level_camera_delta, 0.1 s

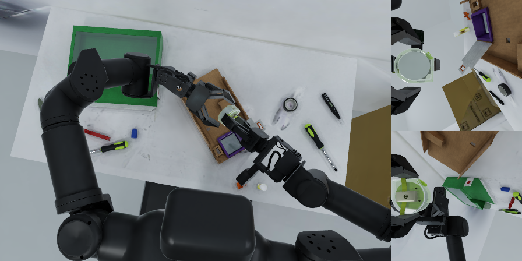R 101 959 167, -68 28 68, -50 -85 -14, 62. L 87 960 181, 83 19 -52, 54 -44 71, 75. Camera 1191, 0 99 14, 100 0 0

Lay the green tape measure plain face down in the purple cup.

R500500500500500500459 L460491524500500501501
